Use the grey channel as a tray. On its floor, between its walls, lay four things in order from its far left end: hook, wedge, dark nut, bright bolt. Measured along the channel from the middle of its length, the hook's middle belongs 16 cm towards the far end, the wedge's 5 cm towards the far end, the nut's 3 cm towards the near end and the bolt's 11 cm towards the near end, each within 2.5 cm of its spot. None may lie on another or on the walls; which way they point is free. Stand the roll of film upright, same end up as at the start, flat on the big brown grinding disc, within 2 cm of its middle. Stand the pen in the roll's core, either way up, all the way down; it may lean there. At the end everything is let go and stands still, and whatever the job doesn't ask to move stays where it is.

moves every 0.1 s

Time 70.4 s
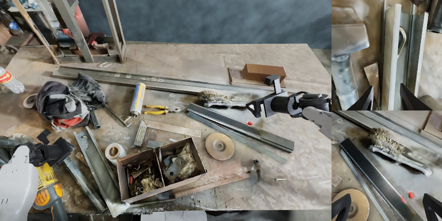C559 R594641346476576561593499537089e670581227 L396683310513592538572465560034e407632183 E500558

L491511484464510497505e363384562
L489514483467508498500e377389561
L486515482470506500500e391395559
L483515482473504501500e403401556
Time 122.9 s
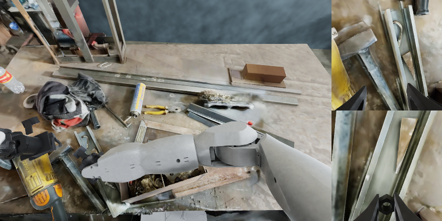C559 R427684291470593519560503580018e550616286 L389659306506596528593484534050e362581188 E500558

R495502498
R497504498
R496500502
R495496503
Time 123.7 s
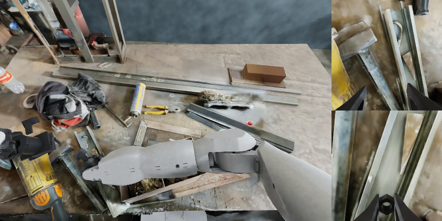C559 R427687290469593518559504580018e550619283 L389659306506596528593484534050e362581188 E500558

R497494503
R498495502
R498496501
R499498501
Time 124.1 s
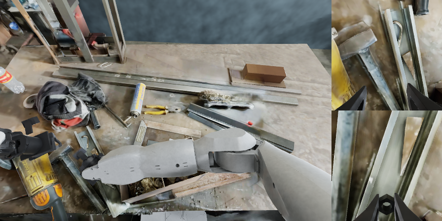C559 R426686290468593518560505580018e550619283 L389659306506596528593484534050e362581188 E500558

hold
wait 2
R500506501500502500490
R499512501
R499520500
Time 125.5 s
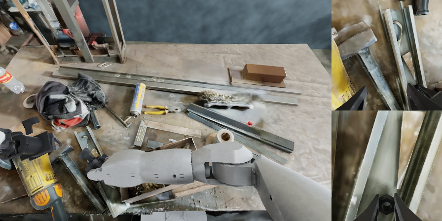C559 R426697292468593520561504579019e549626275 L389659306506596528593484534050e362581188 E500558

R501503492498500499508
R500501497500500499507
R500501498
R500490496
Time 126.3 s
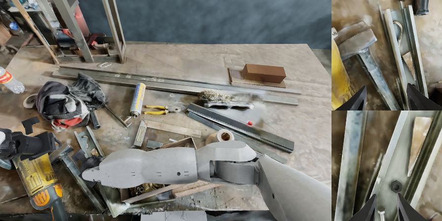C559 R425684288465592514557509582026e552625277 L389659306506596528593484534050e362581188 E500558

R496442505498489508500
R509447512497487508500e526463541
R524453520497486508500e538454547
R537468529499489505500e545453544
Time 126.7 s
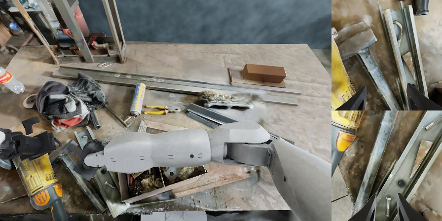C559 R426665289452588502541520589026e560615289 L389659306506596528593484534050e362581188 E500558

R544479535500492502500e547456537
R544486535501494501500e543461529
R529493524501497500500
R525496518501498500500
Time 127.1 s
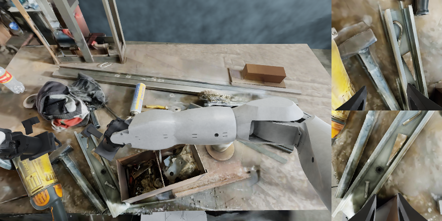C559 R440660301450587499534521592026e575602299 L389659306506596528593484534050e362581188 E500558

R527498513499496500500
R534498516499495500500e529473512
R528499522e522475511
R527497526502499499500
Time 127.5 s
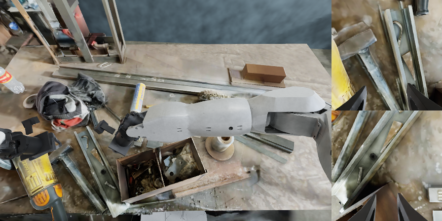C559 R451661305451587494529523593026e584595302 L389659306506596528593484534050e362581188 E500558

R527497521500498500500
R533499520500497500500
R527501519
R527501520501499499500
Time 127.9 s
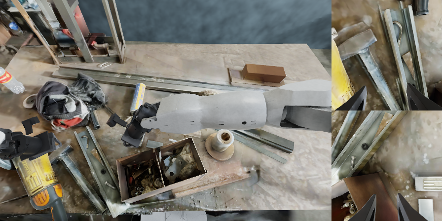C559 R461660311451587492525523594026e593589302 L389659306506596528593484534050e362581188 E500558

R528501518500498499500
R533501520499497499500e525490497
R526500520e520496495
R528503519500500499505
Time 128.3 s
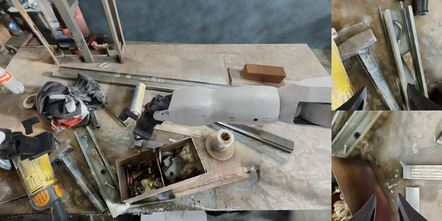C559 R471661317451587489522524595027e600586302 L389659306506596528593484534050e362581188 E500558

R530505516499498499505
R534504518499497498500
R525500520e517498494
R525500521502500499500e517503492
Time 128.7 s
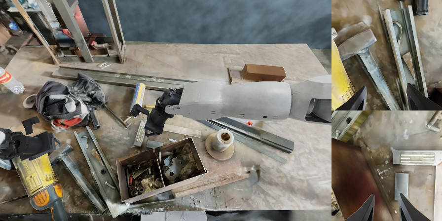C559 R481661323453587487518524595030e606583301 L389659306506596528593484534050e362581188 E500558

R529506515499499499500
R537513512497498497500
R527507515
R523503520501500497500e511504493
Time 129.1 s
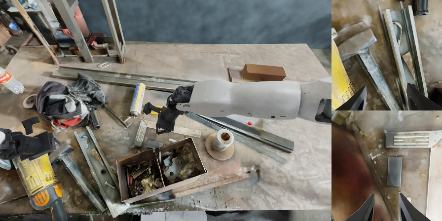C559 R492665327456588484517526595030e611582299 L389659306506596528593484534050e362581188 E500558

R526507518500498497500e510507492
R532516512498498496500
R528517507498500495500
R520519507499501493507e501510494
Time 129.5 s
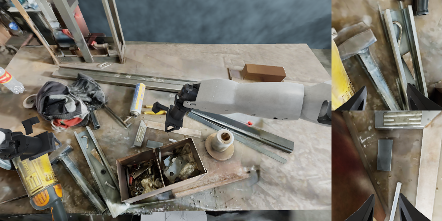C559 R503671331462591481516527595031e614583297 L389659306506596528593484534050e362581188 E500558

R515522506499500492507e494516495
R514531499498500491500
R511528492497500493500
R505521494498500495500
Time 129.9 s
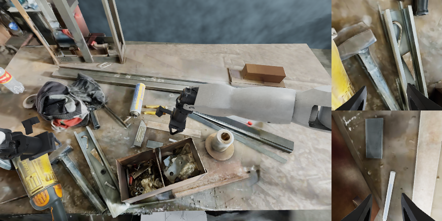C559 R508680331471593479519527594036e612588296 L389659306506596528593484534050e362581188 E500558

R502518498499500496500e492516495
R502518499499500495500e491518494
R502520493498500496500
R503518491498500496500
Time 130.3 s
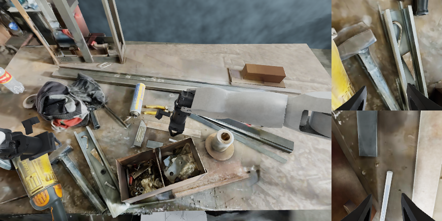C559 R509687331476595478520527594036e609593295 L389659306506596528593484534050e362581188 E500558

R500508497
R498505500
R499506500e498510495
R499507500e498512493
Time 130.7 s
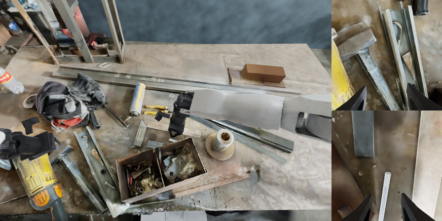C559 R508688332477595479521526594036e608595294 L389659306506596528593484534050e362581188 E500558

R499510495
R501511494
R499508497
R498504499
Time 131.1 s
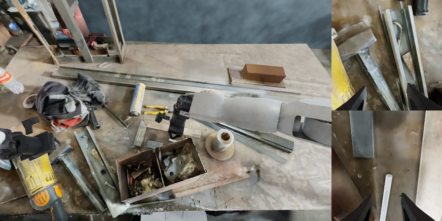C559 R509692330477595478521527594036e607598293 L389659306506596528593484534050e362581188 E500558

R498501499
hold
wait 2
R497509496
R495517493499498500500
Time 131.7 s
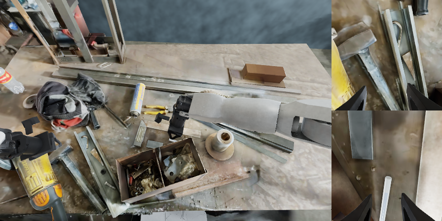C559 R508693330477595478521527594036e606599293 L389659306506596528593484534050e362581188 E500558

R495520492
R496519494e492516492
R497512498e496515491
R499509497
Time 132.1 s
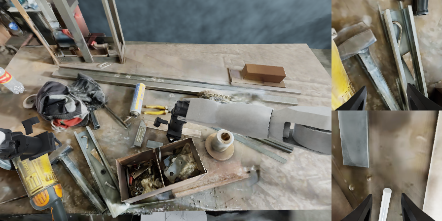C559 R507700329478595477520527594036e603604291 L389659306506596528593484534050e362581188 E500558

R500506496
R499502499
R499502500501500500483
R499504500501500500483
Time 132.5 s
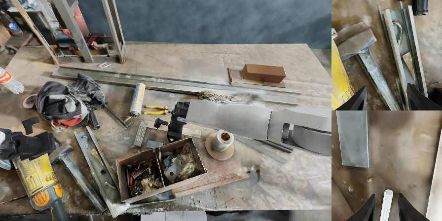C559 R507701328478595477520527594023e603605290 L389659306506596528593484534050e362581188 E500558

R499503499500500500481
R499500500500500500492e499506495
R499500499500500500486e500507494
R500502496499500500490
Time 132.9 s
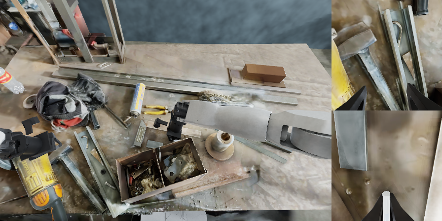C559 R506702329477595478520527594008e603606289 L389659306506596528593484534050e362581188 E500558

R501492498499500500493
R501482500500500500493
R500468505502501504493
R500457513505503509493
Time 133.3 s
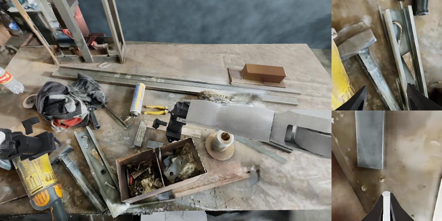C559 R505695327474594477519528594008e606605288 L389659306506596528593484534050e362581188 E500558

R502451522508505513493
R504453522509505515493
R507457516509505515493
R508460510508505515493
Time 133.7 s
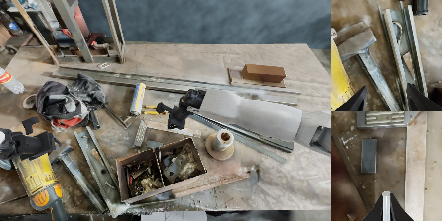C559 R504675335453588492520520596008e619602283 L389659306506596528593484534050e362581188 E500558

R514461505508505516493e539492477
R520461503508505516493e542490474
R528459501509506515493
R532459501510507514493
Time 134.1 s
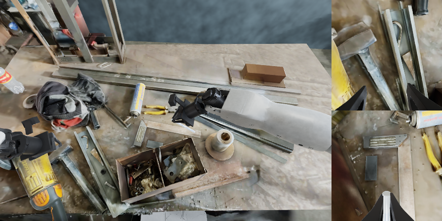C559 R509659336434575506523513596008e633599273 L389659306506596528593484534050e362581188 E500558

R535463492509506514493
R537466489509505514493
R538467488508506514493
R529478494506504508493
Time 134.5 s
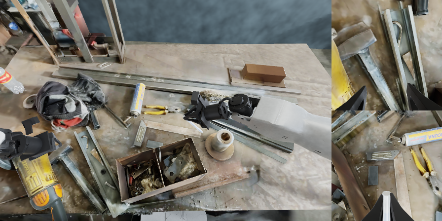C559 R521646331421559518528508596008e649595257 L389659306506596528593484534050e362581188 E500558

R530478492506504508493
R530471491508505512493
R525477490506503509493
R533483492506504507493
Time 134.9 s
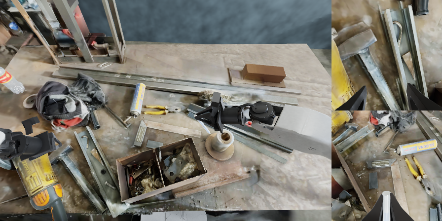C559 R530637328415546527533505594008e658589245 L389659306506596528593484534050e362581188 E500558

R535475492509505512493
R539471486510505514493e525476455
R544481488508505512493e522476458
R541484489508505514493e518476464
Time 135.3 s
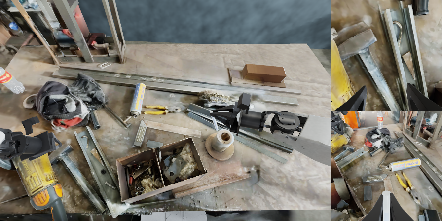C559 R542626325410522538539500592008e665581232 L389659306506596528593484534050e362581188 E500558

R528493490505503508493
R527498492505502507493
R530493495508503513493
R536503496509503515493
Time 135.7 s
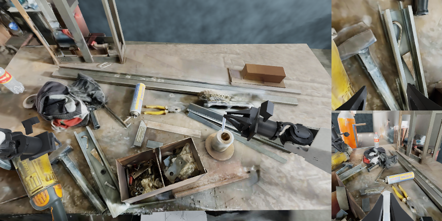C559 R553623321410502543543500590008e668577225 L389659306506596528593484534050e362581188 E500558

R537514498507503512493
R524513498504502507493
R514511498504501505493
R509508497505499505493
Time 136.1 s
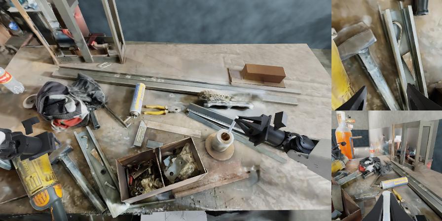C559 R563629321412488547547501588008e669578222 L389659306506596528593484534050e362581188 E500558

R509510500504500505493
R508510500503500503493
R504506498
R501503499e497510494
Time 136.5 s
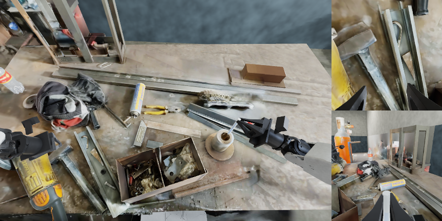C559 R566632321414483547548501588008e667581222 L389659306506596528593484534050e362581188 E500558

R500503499e496511494
R499508498
R498513494
R497511495
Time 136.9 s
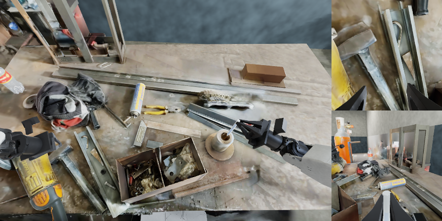C559 R566636321414483548548502588008e666584221 L389659306506596528593484534050e362581188 E500558

R498504499
hold
R499497499
R500497499
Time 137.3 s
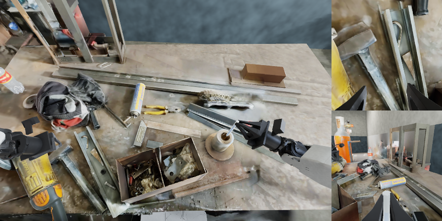C559 R566637321414483548548501588008e666585221 L389659306506596528593484534050e362581188 E500558

R499497499e499503497
R500498500e499503497
hold
R499502498
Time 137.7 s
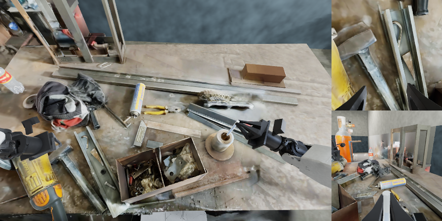C559 R566637320413483547547500588008e666586220 L389659306506596528593484534050e362581188 E500558

hold
R500497502
R500498501
hold
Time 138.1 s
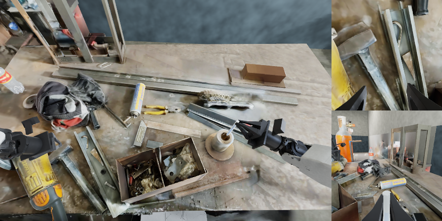C559 R566636321413483546547500588008e666586220 L389659306506596528593484534050e362581188 E500558

hold
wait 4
R501506500500500502493
R502513499
R501524500
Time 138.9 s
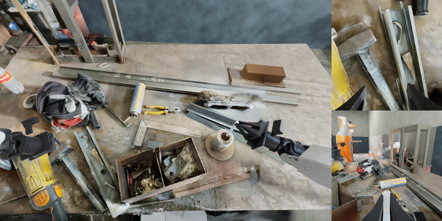C559 R567640321413482546547500588008e664589220 L389659306506596528593484534050e362581188 E500558

R499530499
R499535499e485530494
R498536499e482533492
R499538498e481533492
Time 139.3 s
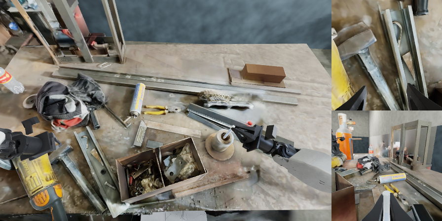C559 R567652322413482546547499588008e660598220 L389659306506596528593484534050e362581188 E500558

R498540496
R497529495
R499518500
R501509502e489516491
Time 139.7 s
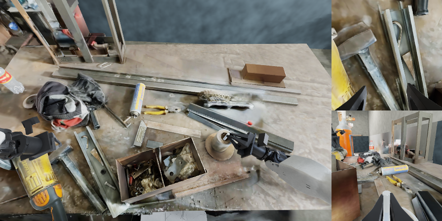C559 R566663320413482546546500589008e654607218 L389659306506596528593484534050e362581188 E500558

R500506502e489515489
R500505499499501501515
R496507492498499500515
R498503496499500500512
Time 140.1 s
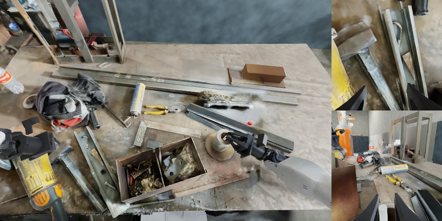C559 R566665320413482546547501588020e652610216 L389659306506596528593484534050e362581188 E500558

Re494508490
R508495497e498504485
R512494490
R517487481
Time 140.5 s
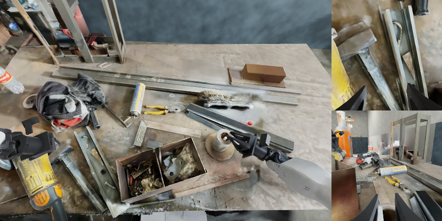C559 R568663319414481547547502588020e652610212 L389659306506596528593484534050e362581188 E500558

R525474485501499500500
R529459488501500498519e524463481
R528453489498501496519e528453480
R523454486498500498521e526453483
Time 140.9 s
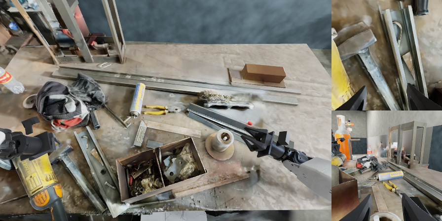C559 R578648316414481548548500587040e660598207 L389659306506596528593484534050e362581188 E500558

R521458483499498499512e524453488
R518471487500498499507
R513480492
R506491494
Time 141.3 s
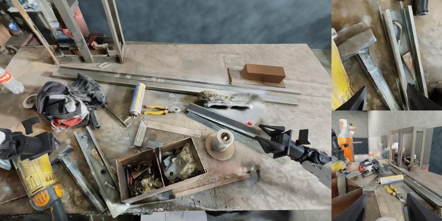C559 R584638312414482547547501588049e667585205 L389659306506596528593484534050e362581188 E500558

R501496496e501497496
R500498500e499502496
hold
hold
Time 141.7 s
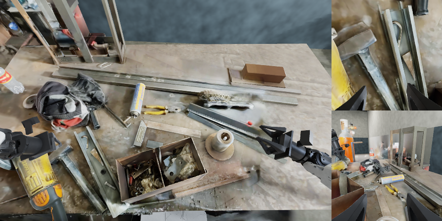C559 R584638311413482547547501588049e667584204 L389659306506596528593484534050e362581188 E500558

R500498500
R500498500
R500498501
hold
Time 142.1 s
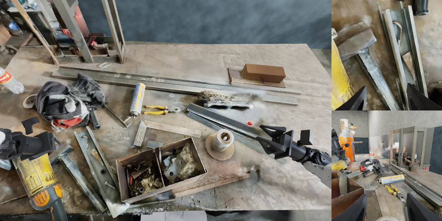C559 R584637311413482546547501588049e667584204 L389659306506596528593484534050e362581188 E500558

hold
hold
hold
hold
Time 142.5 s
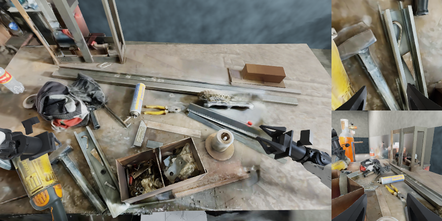C559 R584637311413482546547501588049e667584204 L389659306506596528593484534050e362581188 E500558

hold
hold
hold
hold
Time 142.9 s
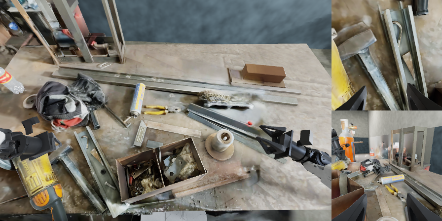C559 R584637311413482546547501588049e667584204 L389659306506596528593484534050e362581188 E500558

hold
hold
hold
hold
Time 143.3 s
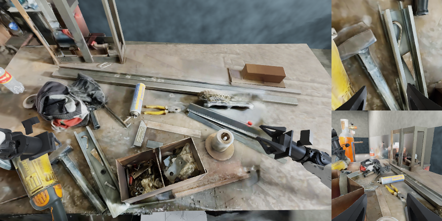C559 R584637311413482546547501588049e667584204 L389659306506596528593484534050e362581188 E500558

done
